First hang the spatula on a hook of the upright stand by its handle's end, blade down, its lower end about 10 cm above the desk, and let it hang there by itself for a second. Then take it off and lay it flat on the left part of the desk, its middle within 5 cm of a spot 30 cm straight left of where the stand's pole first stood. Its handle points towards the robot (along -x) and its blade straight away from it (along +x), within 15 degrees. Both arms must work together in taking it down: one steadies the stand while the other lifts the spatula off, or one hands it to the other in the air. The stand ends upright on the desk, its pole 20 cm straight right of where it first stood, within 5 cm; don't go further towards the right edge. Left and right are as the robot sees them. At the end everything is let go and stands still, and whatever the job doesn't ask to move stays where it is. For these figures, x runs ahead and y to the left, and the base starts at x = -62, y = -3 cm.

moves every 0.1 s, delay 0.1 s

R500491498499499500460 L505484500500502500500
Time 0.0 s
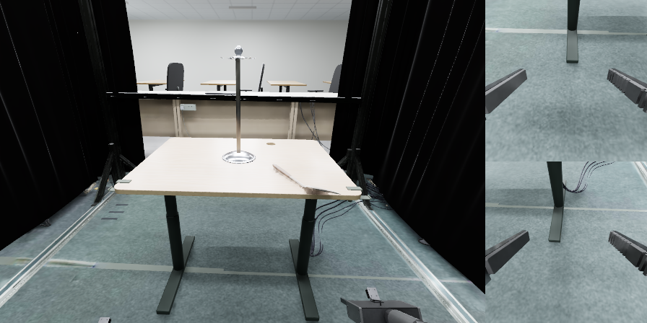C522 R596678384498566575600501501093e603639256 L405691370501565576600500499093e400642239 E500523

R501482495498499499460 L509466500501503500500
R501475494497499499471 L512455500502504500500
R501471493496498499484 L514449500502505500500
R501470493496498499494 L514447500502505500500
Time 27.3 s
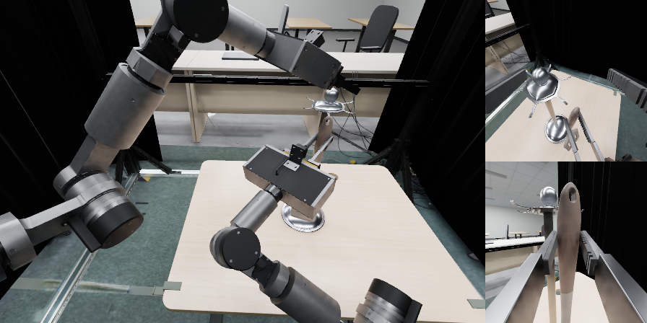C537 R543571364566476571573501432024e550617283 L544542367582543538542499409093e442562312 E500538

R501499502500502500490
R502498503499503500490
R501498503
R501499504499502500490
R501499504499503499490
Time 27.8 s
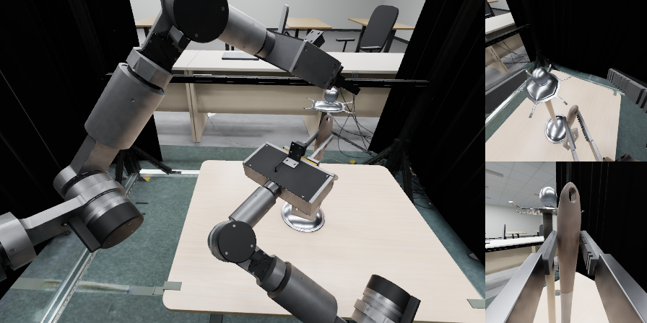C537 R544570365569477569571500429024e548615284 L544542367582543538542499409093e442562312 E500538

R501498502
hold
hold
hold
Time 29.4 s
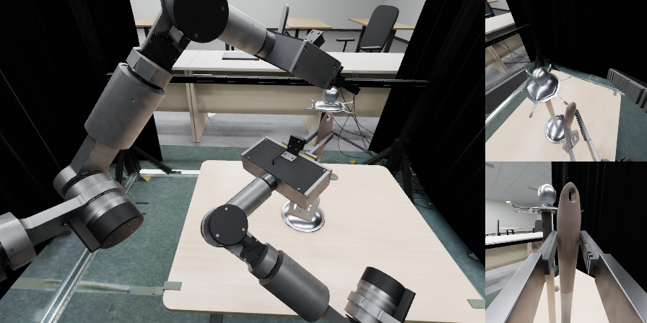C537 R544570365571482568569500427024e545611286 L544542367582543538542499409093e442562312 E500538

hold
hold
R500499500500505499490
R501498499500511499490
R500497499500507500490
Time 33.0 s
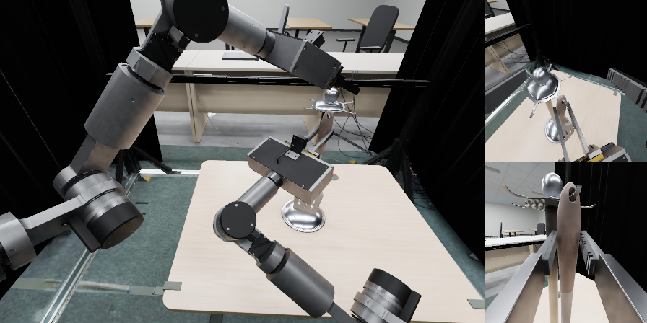C537 R546571371570478568570499429024e548613286 L544542367582543538542499409093e442562312 E500538

R501500500500500500520 L500500500500500500460
R500500500500500500515 L500500500500500499465
L500500501500500500479
L500500500500500500492
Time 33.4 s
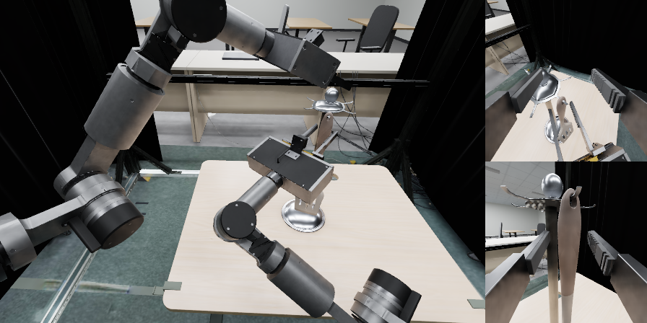C537 R546571371569477568570499429043e548613286 L544542367582543538542499409053e442562312 E500538

hold
hold
hold
hold
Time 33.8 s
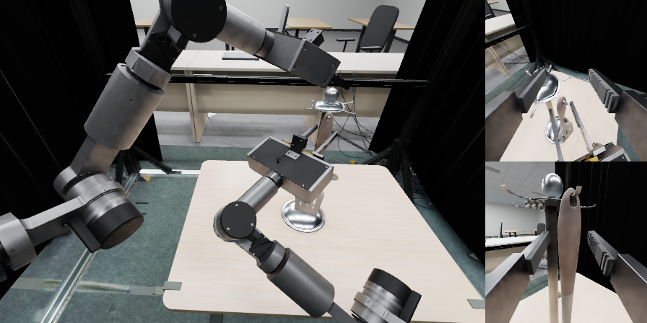C537 R546571371569477568570499429043e548613286 L544542367582543538542499409049e442562312 E500538

R496499496
R492500491
R494500494
R495501494500498501500 L499502499500499500500
R494502490499495501500 L497504498501497500500
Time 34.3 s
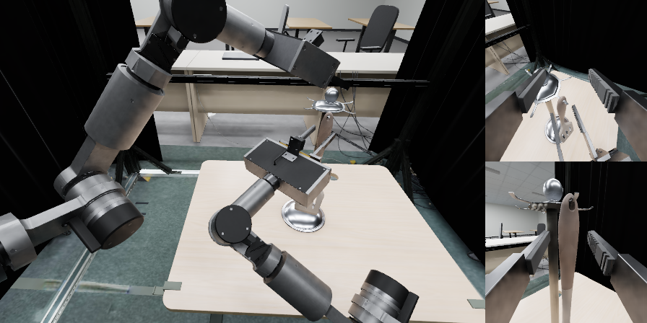C537 R544571369569478569571500429043e548614284 L544542367582542538543499410049e442563312 E500538

R496501493499496500500 L498503499
R501504494498492502500 L497505497500497500500
R505507492497487503500 L495508495500495500500
R508508494497485503500 L495510496501495500500
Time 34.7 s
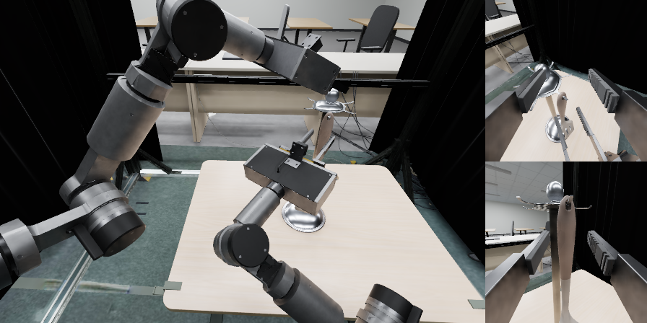C537 R543572365559482578580500440043e552621280 L542544365580542543548500412049e442567312 E500538

R510508497496484502500 L495509496501495500500
R507506498497490501500 L497506498500497500500
R508506499498491502500 L498506498500497500500
R509507500497486502500 L497508497501495500500
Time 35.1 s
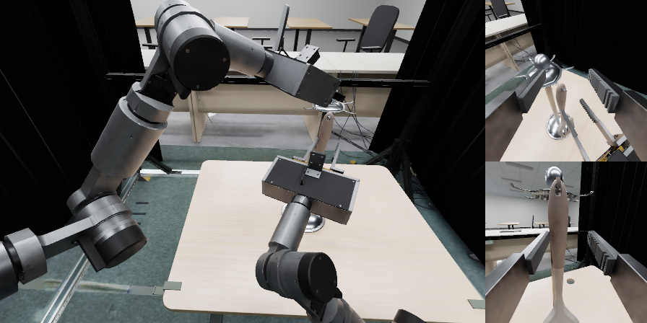C537 R546575364545486588589500454043e561629275 L541547364577542548552501415048e443572311 E500538

R507505500497491501500 L498506498501497500500
R508505500497491501500 L498506499500497500500
R509507500496486501500 L497507498500496500500
R508505500498491501500 L498505498
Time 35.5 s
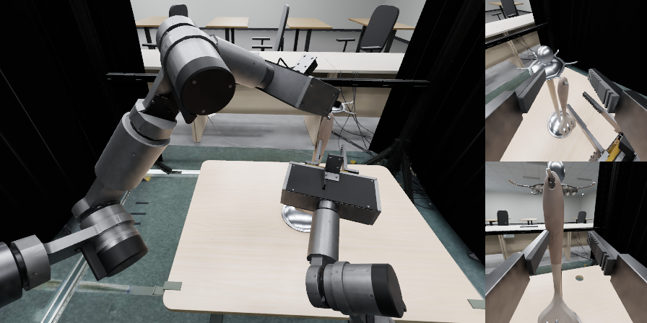C537 R550578364526493596597500474043e573634272 L539551363574541553558501419048e443576310 E500538

R508505501497491501500 L498506499500497500500
R509506502495486501500 L498508498501496499500
R508504501498491501500 L499505499
R507505501498490500500 L499506500500498500500e496502502
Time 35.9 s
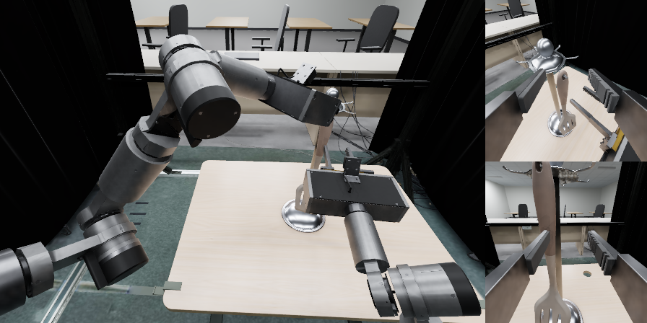C537 R553580365513497599599500487043e584636271 L539553362572540556561502420048e443579310 E500538

R509507503496485500500 L498508499500496500500e496503501
R510503502497492500500 L498505499
R507504503497491499500 L499505500500498500500
R508506505496485500500 L499508500500497500500
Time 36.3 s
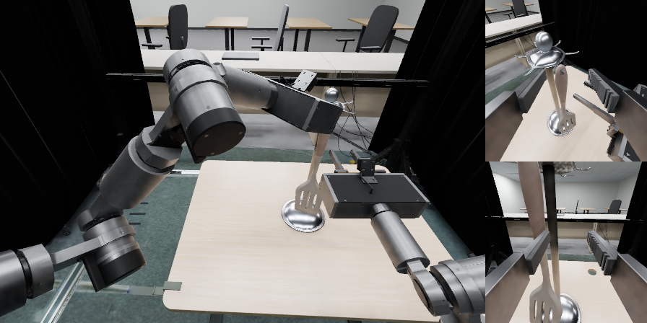C537 R556583365496502600600500504043e599636271 L539555362570540559564502423048e443580310 E500538

R509504504497491500500 L499506499
R506504505497491499500 L500506500500498500500
R505506508496486499500 L500508501501497500500
R506505506498491499500 L500505500
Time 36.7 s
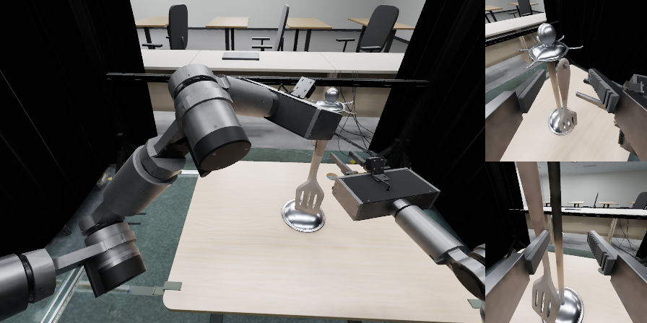C537 R558585368478508597597501523043e616632270 L538558362568540562567502426048e443583309 E500538

R504505506498491499500 L500505500
R502507509496486498500 L500507501500498500500
R504504507497491499500 L500505501
R502503507497491499500 L501506501500499500500
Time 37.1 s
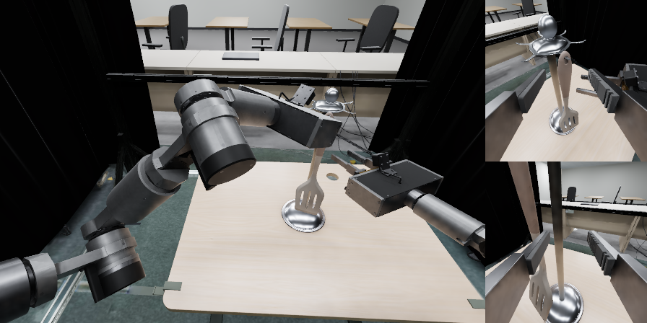C537 R560588371462513592592500538044e633624268 L538561362566539564569503427048e443585308 E500538

R500506509496486498500 L501508501500498499500
R503503507498491499500 L501505501
R501503506498491499500e509491501 L501505501
R498505506497488498500e509489505 L501506502500499500500
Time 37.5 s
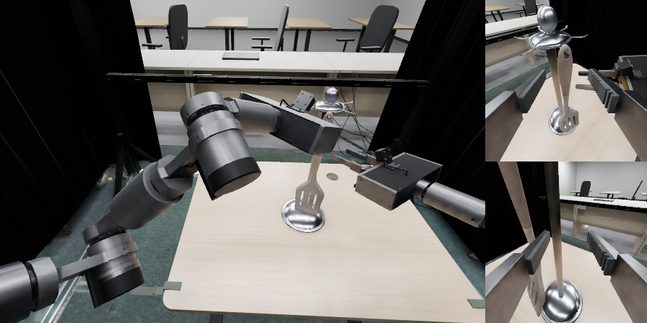C537 R559591374446518582584499555044e641617269 L539564363565539565570502428048e443587308 E500538

R500503506497490500500 L501506502
R499503505497490499500 L502506502500499500500
R498504505497490498500 L502506502
R498504505498491498500 L501505502
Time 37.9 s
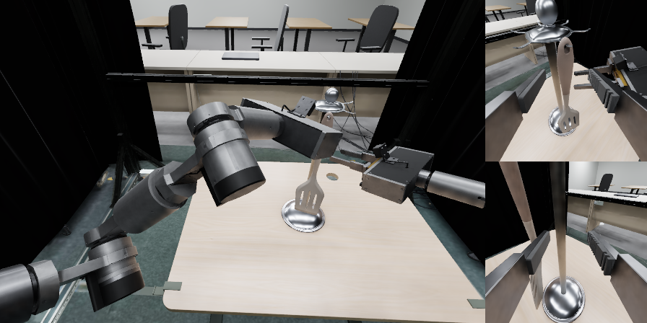C537 R559593377434523572574500567044e643614272 L540567364564539566571502430048e443588307 E500538

R498502504498493499500 L501503501500499500500
R497501503498495500500 L502504501
R497502502499495499500 L502504502
R497503502499495498500 L502504502
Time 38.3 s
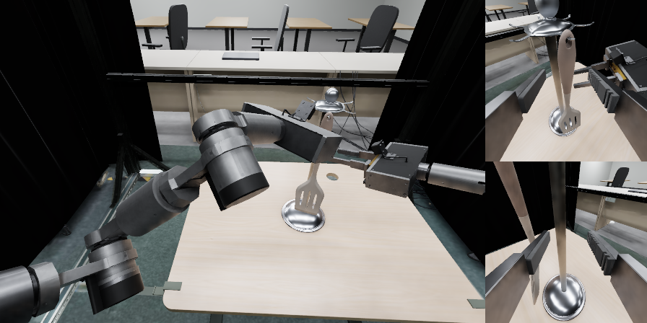C537 R558594378429526565567500574044e642612276 L540569365563539567572502430048e443589307 E500538

R497502502498495499500 L502504502
R497502502499496499500 L501503502
R497502502499496499500 L501503501
R498501501499497499500 L501502501
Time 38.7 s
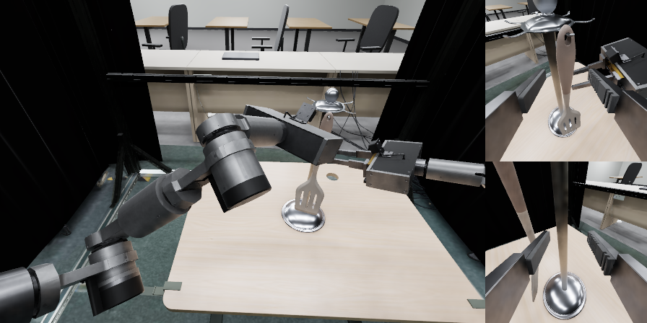C537 R557595379426528560563500578044e640612278 L541570365564539567572502430048e443590306 E500538

R498500501 L501502501
R497501501500499500500e492503504 L501502501
R496501501499498499500e491503505 L501502502
R496501500 L501502502500499500500
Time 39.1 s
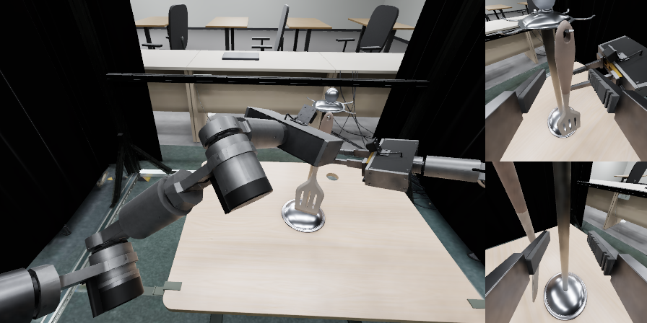C537 R556596379424530558561501579044e639612281 L541571366564539567572502430048e443590306 E500538

R497501500 L501503501e504504496
R496501501500499500500 L501503501
R496501501499498499500 L502502501
R497501501 L501502501
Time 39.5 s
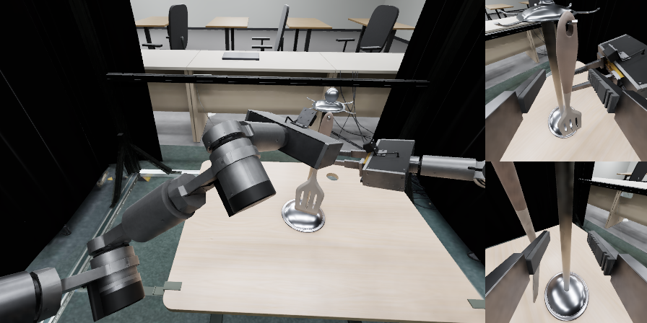C537 R555597380423531556559501581044e637612282 L542573367563539567573502431048e444592305 E500538

hold
hold
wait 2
R496499502 L502500502
R493498503 L503502503
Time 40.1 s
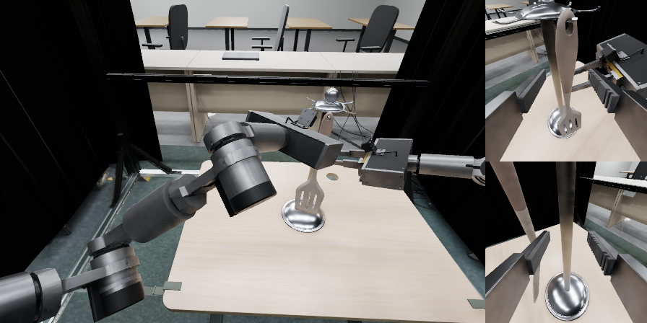C537 R554596380423532556559501581044e636611283 L542573367563539567572502431048e444592305 E500538

R493498503 L503502503
R494498503 L503501502500499500500
R494498503 L502501502
R495499503e490504504 L502501502499499499500
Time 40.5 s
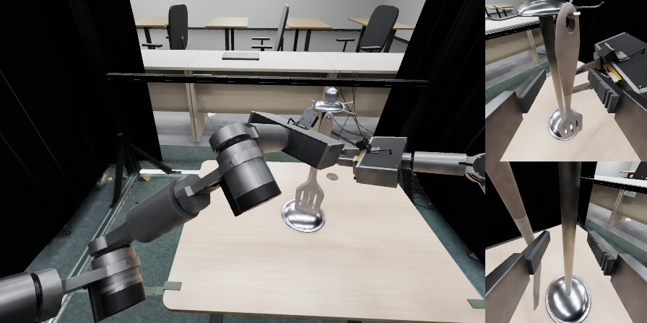C537 R551596381423532555559501581044e634611285 L543574368562539568573502432048e444592305 E500538

R496499502e489505504 L502501501
R495499502 L502501502
R496501502 L502501503
R497501502 L503501502
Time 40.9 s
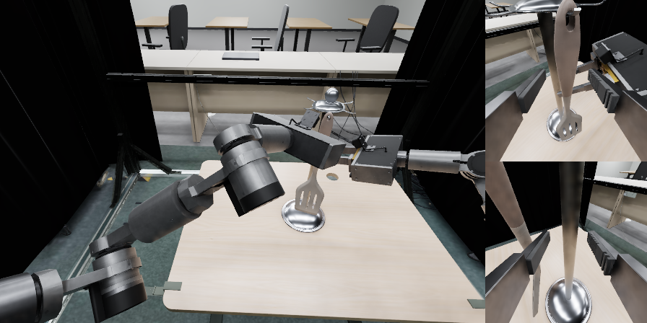C537 R549596382423532555559501581044e631612287 L544575369562540568574501432048e445591305 E500538

R497501502 L503501502
R497501502 L502501503
R497500502 L502501503
R497501502e491504502 L503501502
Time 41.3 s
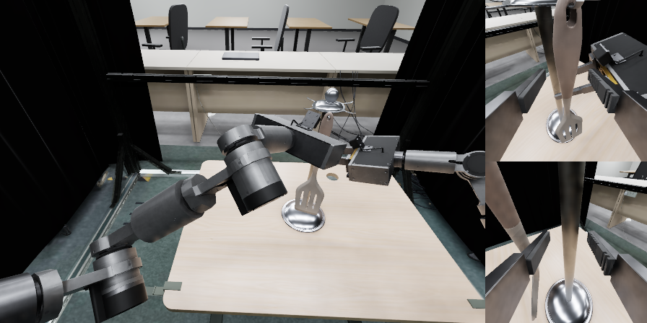C537 R548596383423532555559501581044e630613288 L545576370562540568574501432048e445591304 E500538

R497501502e490505502 L502501502
R496500502 L502501502
R496501502 L503501502
R497501502 L503500503
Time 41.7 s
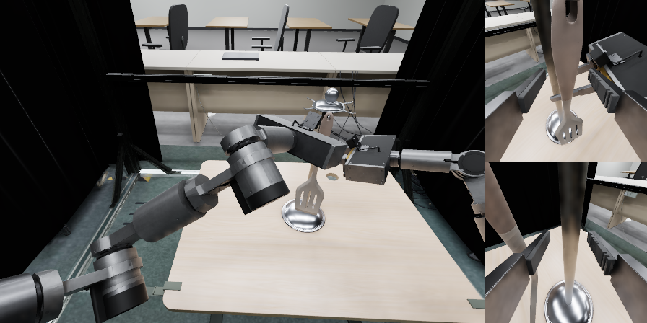C537 R546597384423532555559501581044e628614288 L546577371562540568574501432048e446591304 E500538

R497500502 L502500503499499500500
R498500501
hold
hold
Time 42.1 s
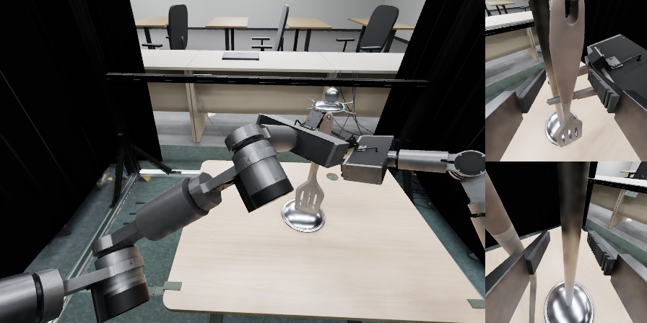C537 R546597385423532555559501581044e627614289 L547577372561540568574501433048e446590304 E500538

hold
R500499501500500500460 L500500500500500500460
R500499500500500500460 L500500500500500500460
R500500500500500500467 L500500500500500500463
R500500500500500500480 L500499500500500500476
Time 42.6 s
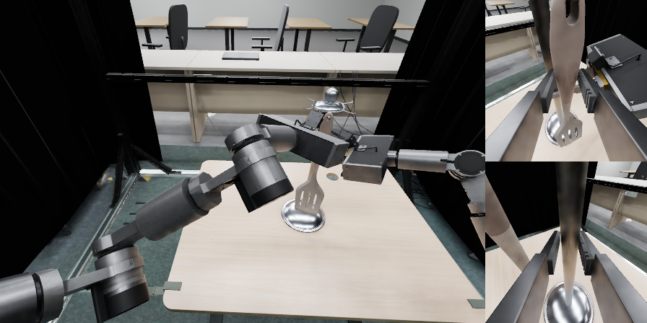C537 R546597385423532556559501581019e627614289 L547577372561540568574501433024e446590304 E500538

R500499500501500500483 L500499500500500500478
R501499500500500500483 L500500500500500500478
R500500500500500500483 L500500500500500500478
L500498499
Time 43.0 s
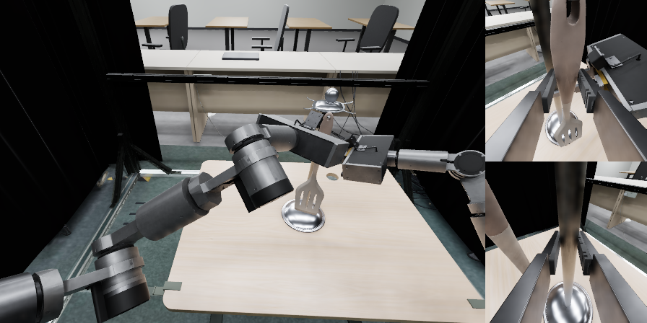C537 R546597385423532556559501581018e627614289 L547577372561540568574501433023e447590304 E500538

L500496499
L499496496
L498496493
L497497493
L497498493
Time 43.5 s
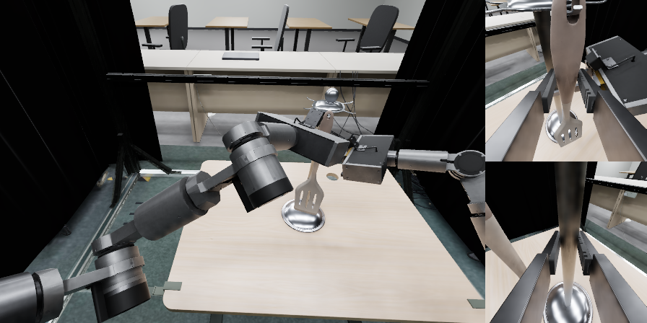C537 R546597385423532556559501581018e627614289 L546575370561540568574501433023e447590304 E500538

L498499494
Re493503501 L499499495
Re493503501 L499498495
L498497496
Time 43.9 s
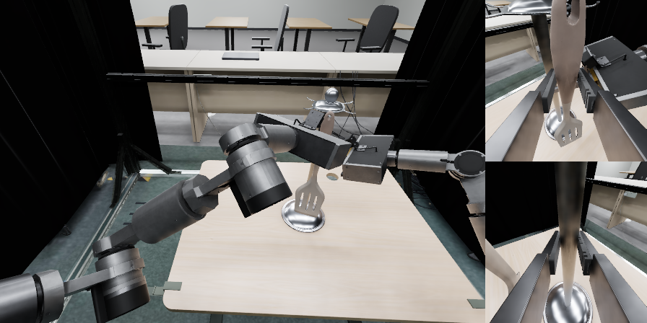C537 R546597385423531556559500581018e626614289 L545574367561540568574501433023e447591304 E500538

L498498497
L499498497
L499498497
L499498497
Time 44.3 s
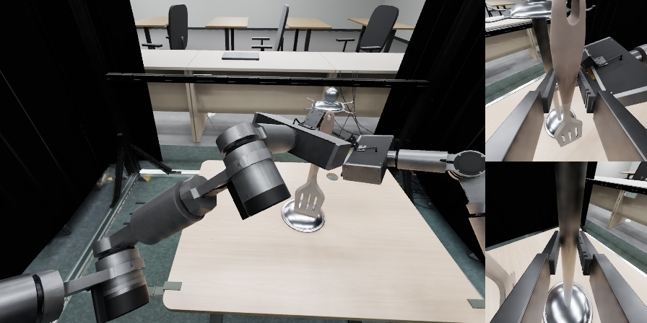C537 R546597385423531556559500581018e625615289 L545573366561540568574501433023e447591304 E500538

L500497497
L499497497
Re494502501 L499498497
Re493502501 L499498497
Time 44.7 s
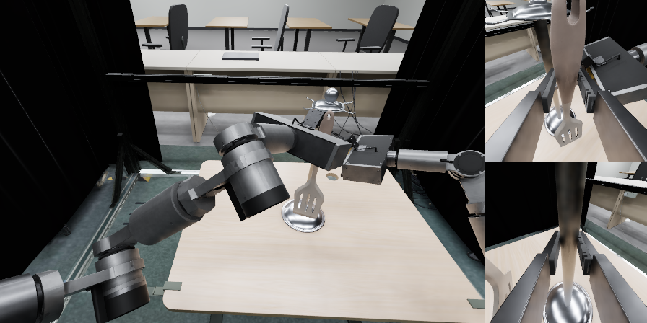C537 R546597385423532556559500581018e625615289 L544573365561540568574501433023e447591304 E500538

L499498497
L499497497
L499497497
L500499498
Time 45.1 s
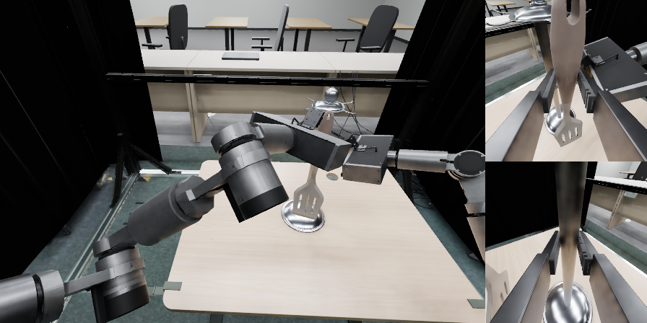C537 R546597385423532556559500581018e624615289 L543572364561541568574501433023e447591304 E500538

hold
hold
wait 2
R500498500 L496503500501503502490
R500497500 L491508500502506505490
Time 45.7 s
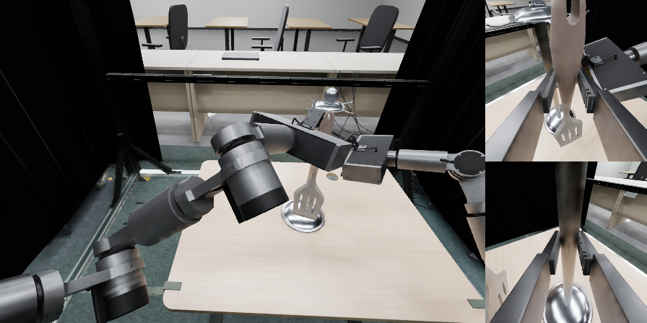C537 R546597385423532556559500581018e624615289 L543571362563540567573502431023e446591304 E500538

R500497500 L491508501502505505490
R501496500 L492507501502504504490
R501494500 L491509500503505505490
R501494500 L492508500502505505490
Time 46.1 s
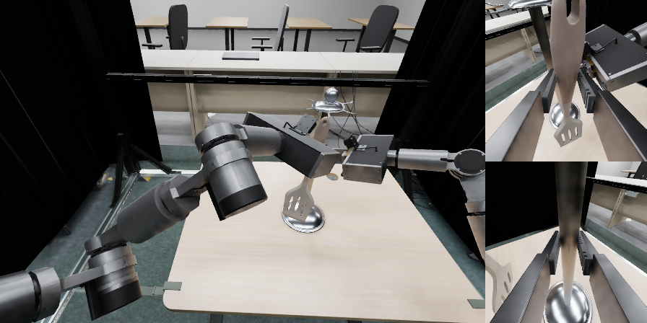C537 R546597385423533555559501581018e624615290 L540576363564543564567508426023e442592306 E500538

R502494500 L492507501502505505490
R502493500e495500503 L490508501502506505490e493507500
R501494500e494500503 L491508501502504504490e497509497
R501496500 L493508500502504504490
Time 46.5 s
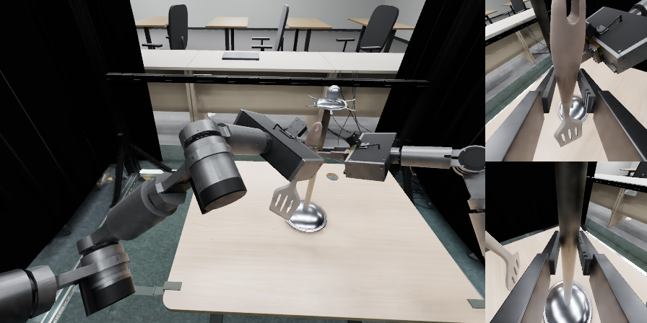C537 R547595385424533555559501581018e623615290 L536578363566545560560516422023e437594308 E500538

R503497501 L491509500502506506490
R503497501 L492508500501505505490
R503498500 L492507501502505504490e497506498
R504498500 L490508500503506505490e496507498
